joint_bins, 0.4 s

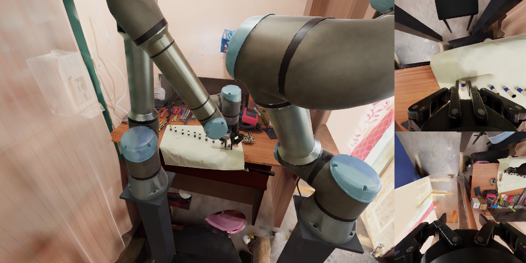R joints 45 -126 110 -95 -71 -40, 374 -376 432, 46 0 -89, 2 100 1, 88. L joints 23 -84 142 -155 -80 -58, 315 31 23, 21 -3 -98, 14 99 0, 25. Camera -434 2 600, 80 20 -56, 24 -97 -1

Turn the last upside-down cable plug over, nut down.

128 128 128 128 128 128 255 161 146 90 183 82 160 70
